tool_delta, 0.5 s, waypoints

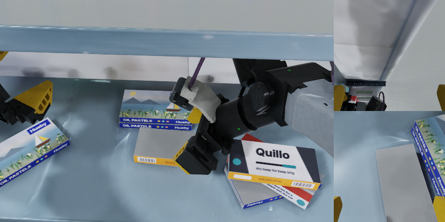R 35 476 398, -69 69 21, 30 1 96, 92. L -213 333 430, 56 -13 82, -21 -98 -2, 92. Camera 558, 0 72 70, 100 0 0

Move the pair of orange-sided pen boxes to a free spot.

R412513393497489476501 L500500500500500500501
